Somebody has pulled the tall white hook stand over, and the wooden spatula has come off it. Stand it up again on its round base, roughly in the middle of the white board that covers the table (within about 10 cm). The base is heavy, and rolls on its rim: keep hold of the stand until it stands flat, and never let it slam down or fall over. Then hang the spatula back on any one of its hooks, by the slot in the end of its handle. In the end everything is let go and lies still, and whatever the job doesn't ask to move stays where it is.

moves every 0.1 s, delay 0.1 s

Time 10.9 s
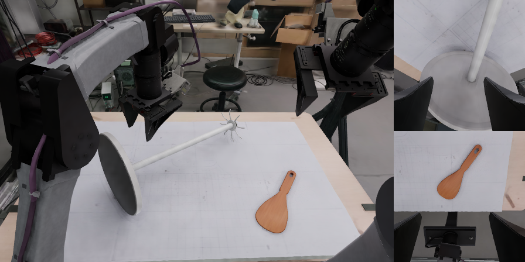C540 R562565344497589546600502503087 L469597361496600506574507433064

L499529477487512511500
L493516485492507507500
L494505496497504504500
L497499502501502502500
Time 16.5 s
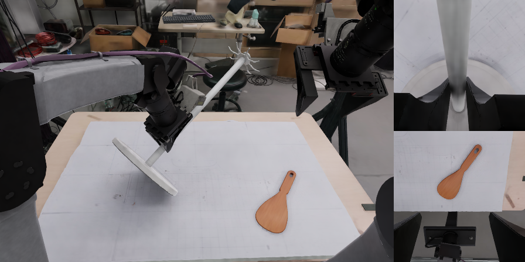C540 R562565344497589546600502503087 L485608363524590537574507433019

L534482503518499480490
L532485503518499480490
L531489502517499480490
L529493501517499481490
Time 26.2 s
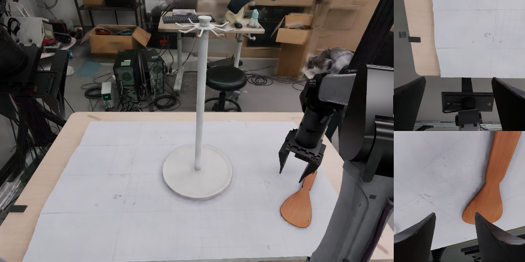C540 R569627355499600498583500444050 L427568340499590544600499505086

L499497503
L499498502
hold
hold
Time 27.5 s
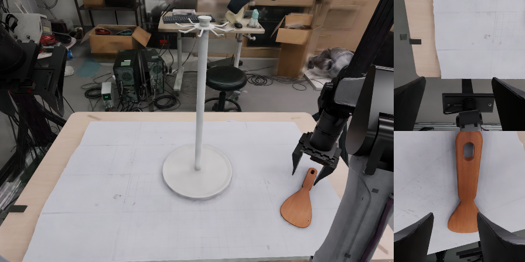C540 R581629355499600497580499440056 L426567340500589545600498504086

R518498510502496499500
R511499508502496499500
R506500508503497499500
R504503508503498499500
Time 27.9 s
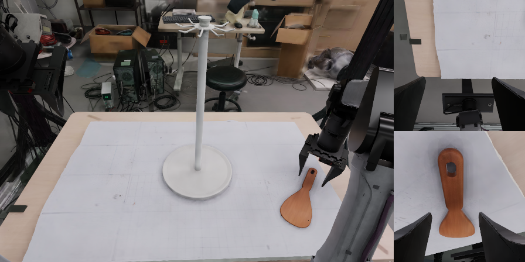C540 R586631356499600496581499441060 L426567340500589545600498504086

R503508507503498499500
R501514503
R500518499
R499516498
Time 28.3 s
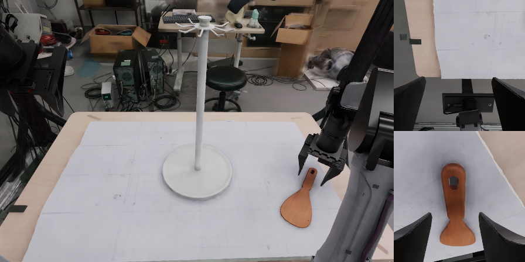C540 R587634358500600500581500442060 L426567340500589545600498504086

R499512498
R500506499
R500503500
R500502499
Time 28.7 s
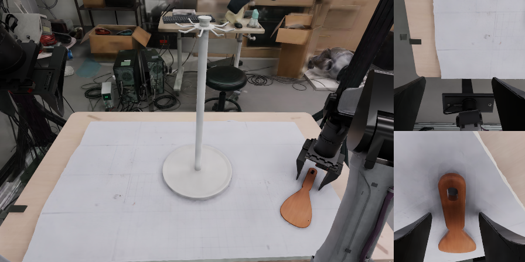C540 R587638357500600499581500442060 L426567340500589545600498504086

R500502500
R500502499
R500502499
R500502499
R500502499
R500502499
R500502499
R500502499
R500502499
R500502499
R500502499499498500460
R500502499499498500460
R499502500499499501460
R499502500500499501475
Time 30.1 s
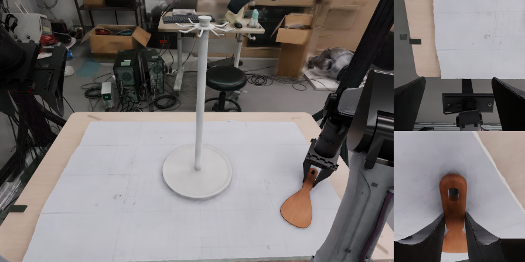C540 R587638357500600499582499442025 L426567340500589545600498504086

R499502500500499501476
R499502500500499501476
R497491501
R496480502501499500490
R490460507507496499490
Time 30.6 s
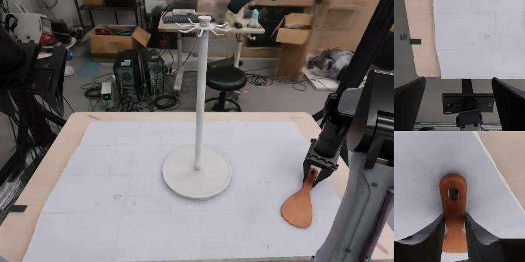C540 R587637356499600497582499443025 L426567340500589545600498504086

R486440516514495498490
R476418526525490496490
R467404533534487495490
R457401531539483496490
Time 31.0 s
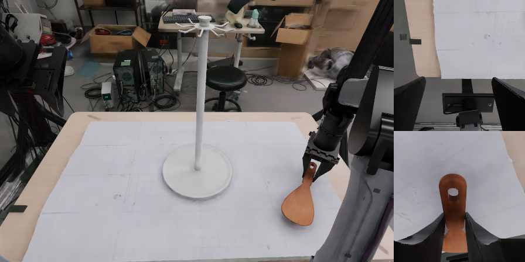C540 R582626357501600505586502449025 L426567340500589545600498504086

R451406524539481497490
R446417512536480499490
R444425503534479500490
R444429496533479501490
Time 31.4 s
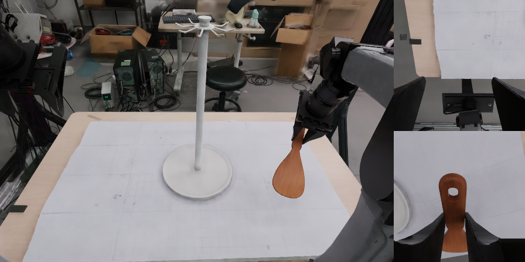C540 R568600366502589545595513471025 L426567340500589545600498504086

R443430491534478501490
R443431485534477502490
R443432480533477502490
R445434474533477503490
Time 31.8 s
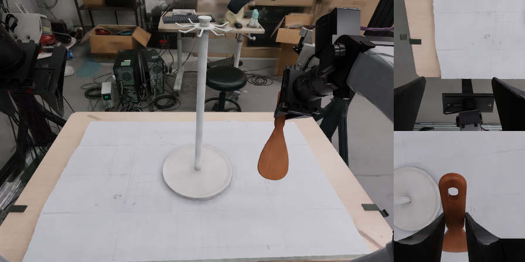C540 R550578365487564576598517503025 L426567340500589545600498504086

R446436470533477503490
R449439464533477503490
R450440461532477503490
R455445460530478504490
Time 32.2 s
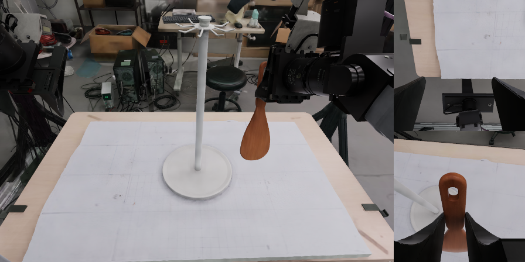C540 R533559358466532588594511532025 L426567340500589545600498504086

R458448461529479504490
R464460471523484504490
R467469481518487504490
R480481488510492503490
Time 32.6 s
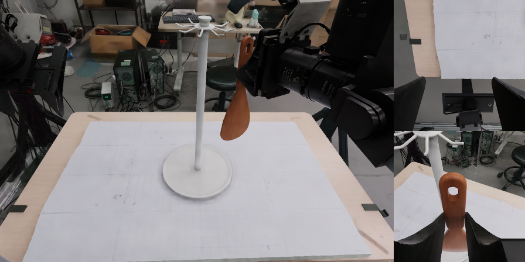C540 R520546351448505585586502552025 L426567340500589545600498504086

R491488490505496502490
R497490490503498502490
R498488490503498502490
R499488491503498502490
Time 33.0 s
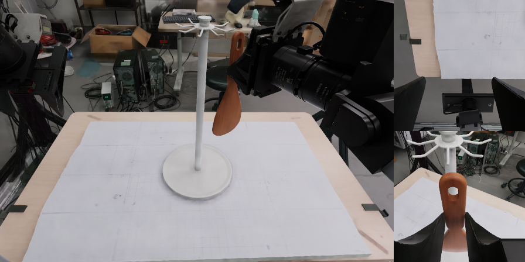C540 R518545351446504584584501554025 L426567340500589545600498504086

R499488491503498502490
R498490492502499502490
R498491494
R500492495
R501494497
R501495499
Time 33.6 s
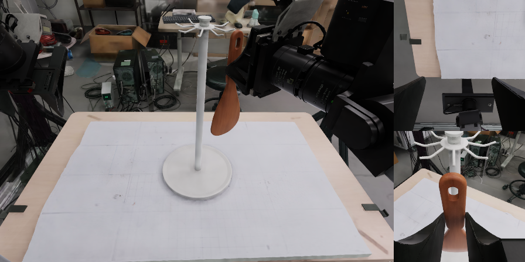C540 R517544349445502583584500555025 L426567340500589545600498504086

R501496500
R501496500
R501496500
R501496500
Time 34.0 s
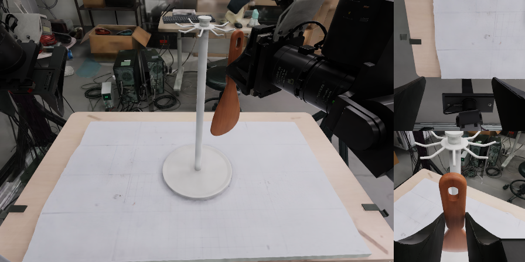C540 R517544349445502583584501555025 L426567340500589545600498504086

R501496500
R501497500
hold
hold
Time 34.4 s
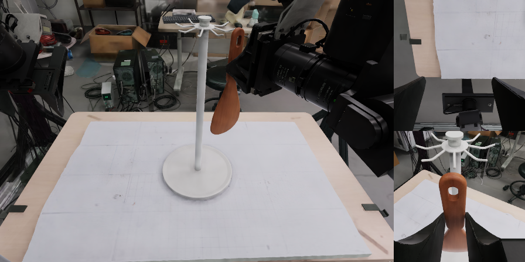C540 R517543349445502584584501555025 L426567340500589545600498504086

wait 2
R497500505
R495500509
R493499510
R493500509
R494501508
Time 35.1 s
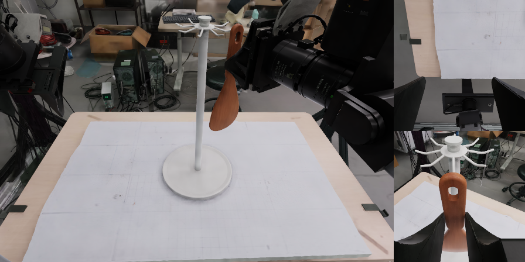C540 R517543351445501584584501555025 L426567340500589545600498504086

R494499508
R493498508
R493498508
R495497505
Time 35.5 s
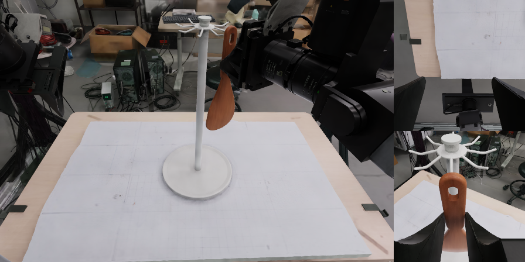C540 R515544354446503584584501554025 L426567340500589545600498504086

R496497503
R497498501
R497498501
R497498501
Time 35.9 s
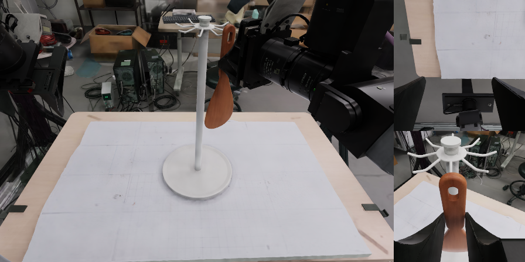C540 R514544355446503584584501554025 L426567340500589545600498504086

R497498501
R498499500
hold
hold
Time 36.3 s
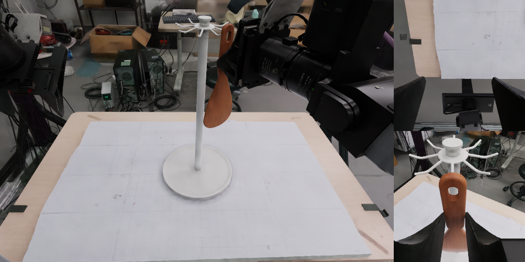C540 R514544355445502584584501555025 L426567340500589545600498504086

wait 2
R499500501499500501490
R498500502
R496500504
R496501505
R496502506
R496502507
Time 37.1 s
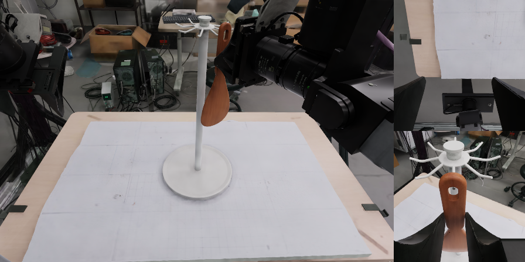C540 R512544356445502584584502555025 L426567340500589545600498504086

R497502505
R497502505
R497502505
R497502505
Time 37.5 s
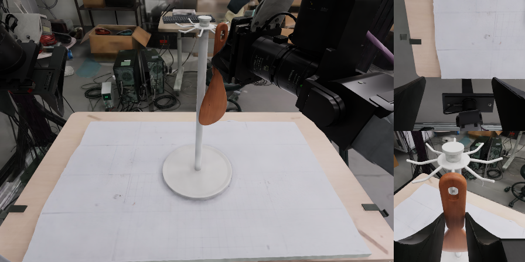C540 R511544358445502584584502555025 L426567340500589545600498504086

R498504505
R498505504
R498505502
R499506501
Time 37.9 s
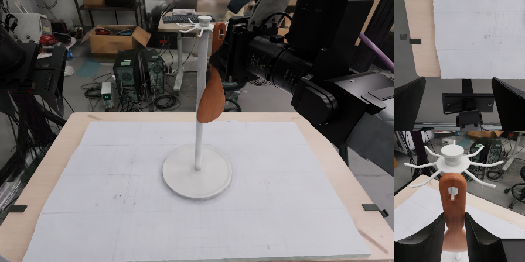C540 R510544359445501584584502555025 L426567340500589545600498504086

R500507501
R500507501
R500507501
R500507501
R500507501
R500507501
R500507501
R500506501
R500506501
R500506500
R500505500
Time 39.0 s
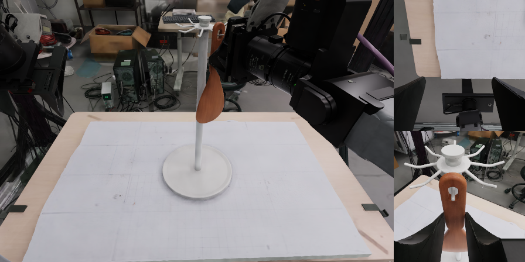C540 R510545360445501584584502555025 L426567340500589545600498504086

R500503500
hold
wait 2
R500500500500500500525
R500499500500500500525
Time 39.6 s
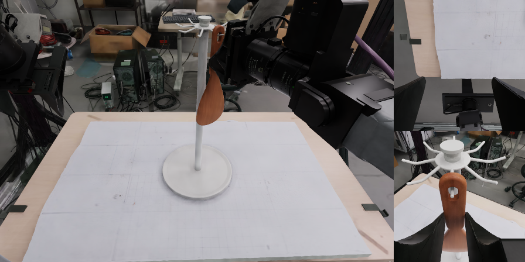C540 R510546360445502584584502555026 L426567340500589545600498504086

R500499500500500500522
hold
hold
hold
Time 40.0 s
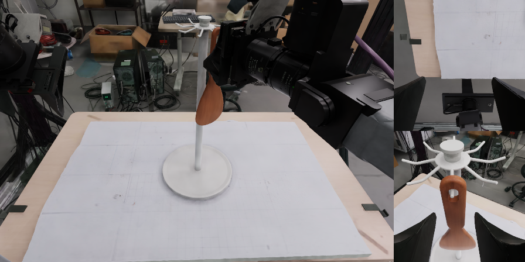C540 R510546360445502584584502555049 L426567340500589545600498504086

hold
R509499486500500500516
R519499472500500500516
R530498454501499501524
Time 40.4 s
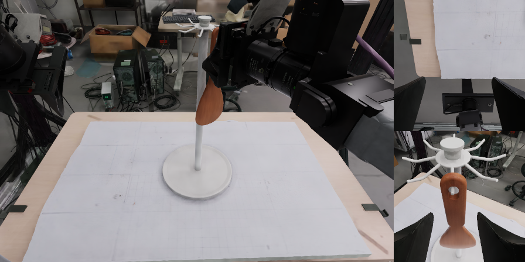C540 R512547356446504584584503554065 L426567340500589545600498504086

R537495446502499501516
R531497449501498501515
R523499457501496500507
R510502475500496500500
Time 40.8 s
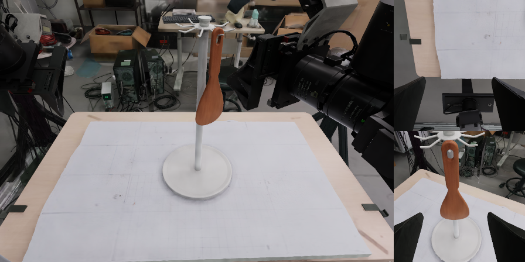C540 R524543341449500586586502551084 L426567340500589545600498504086

R500506488499495500500
R496507495498496499500
R498506497498497499500
R499504498
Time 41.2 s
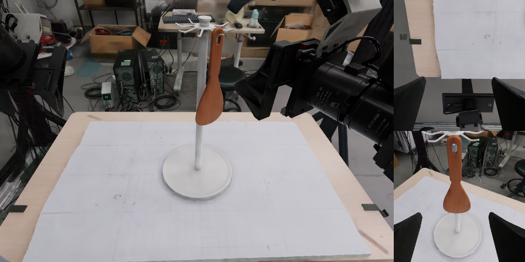C540 R526544336446500584584502554086 L426567340500589545600498504086

R499503498
R499503499
R500503499
R500502500
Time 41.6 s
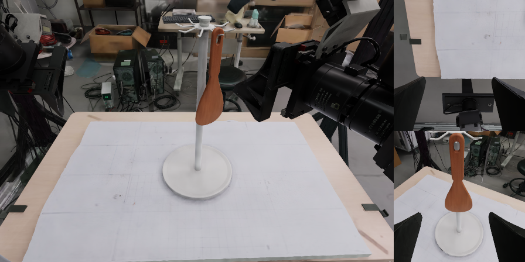C540 R525544336445501584584502555086 L426567340500589545600498504086

hold
hold
hold
hold
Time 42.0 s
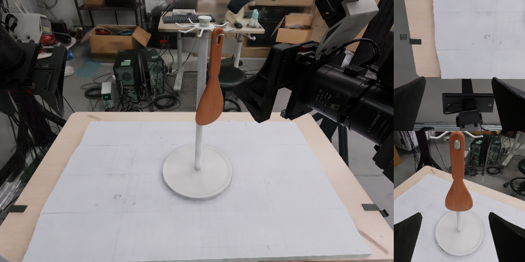C540 R525544336445501583583503555086 L426567340500589545600498504086

hold
hold
hold
hold
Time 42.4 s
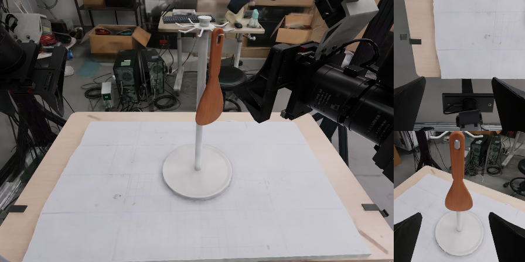C540 R525544336445501583583502555086 L426567340500589545600498504086

hold
hold
hold
hold
